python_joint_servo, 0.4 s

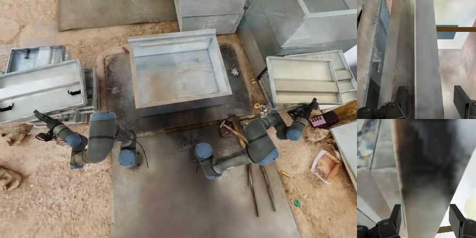R joints -163 -123 -89 35 121 -84, 238 -1032 426, 75 -66 4, -10 -5 99, 55. L joints -1 -93 -135 46 50 -91, 315 764 400, 66 75 -2, -1 3 100, 57. Camera -109 -14 1374, 30 -9 -95, -11 -99 5
right.servo_j([-2.841, -2.153, -1.555, 0.607, 2.117, -1.464])
right.gripper.move(0.055)
left.servo_j([-0.025, -1.622, -2.355, 0.811, 0.878, -1.595])
left.gripper.move(0.057)

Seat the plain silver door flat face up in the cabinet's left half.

right.servo_j([-2.841, -2.155, -1.555, 0.608, 2.116, -1.464])
right.gripper.move(0.000)
left.servo_j([-0.028, -1.618, -2.354, 0.804, 0.883, -1.595])
left.gripper.move(0.000)
